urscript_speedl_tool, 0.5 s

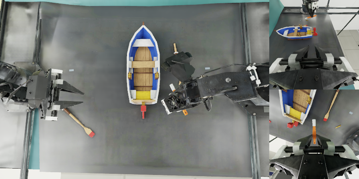R 132 689 85, -8 100 -3, 90 8 43, 14. L -196 638 90, 85 53 -4, -5 0 -100, 22. Camera 816, -3 98 18, 100 3 0

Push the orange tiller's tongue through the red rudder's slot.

speedl(in_tool([0.091, -0.085, 0.008, -0.06, 0.01, 0.45]), a=5) # right
rq_move(255) # right
speedl(in_tool([0.000, 0.000, 0.000, 0.00, 0.00, 0.00]), a=5) # left
rq_move(181) # left
